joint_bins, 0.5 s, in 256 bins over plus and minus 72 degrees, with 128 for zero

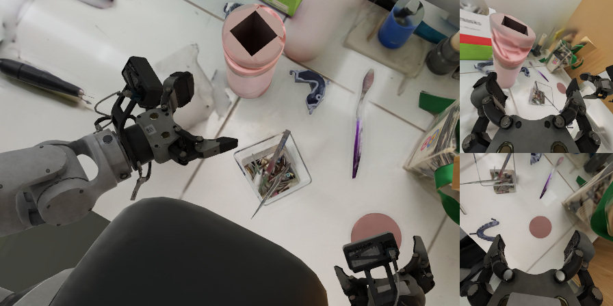R joints -120 -56 97 -139 -66 -25 50, 294 -193 118, 55 43 -72, 71 -68 14, 121. L joints 103 -41 -61 -126 34 7 9, 360 113 195, 82 -56 -14, -45 -78 44, 120. Camera 168 -11 1183, 14 8 -99, 48 -88 0

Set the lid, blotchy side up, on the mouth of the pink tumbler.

162 143 107 143 150 114 156 237 128 138 120 129 94 99 118 255
